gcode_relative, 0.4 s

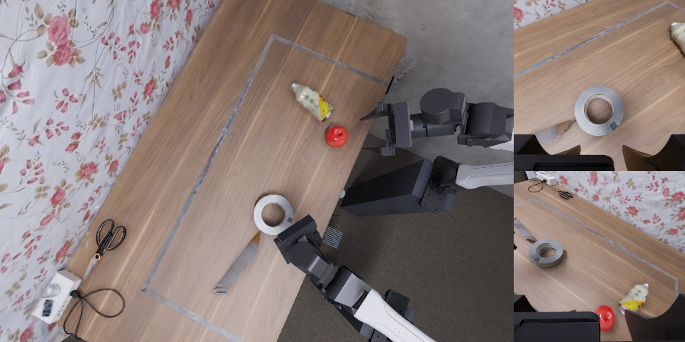R 356 -192 270, 75 29 -59, 49 -84 21, 73. L 408 134 152, 57 -35 -74, -54 -84 -1, 62. Camera 519 143 987, 8 -16 -98, -91 -43 0

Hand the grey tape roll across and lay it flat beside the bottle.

T1 G91 G1 X2.6 Y9.6 Z4.4 A-1.4 B-0.7 C4.8 S73.4
T2 G91 G1 X11.7 Y-19.9 Z-14.3 A0.2 B1.2 C-5.5 S58.8
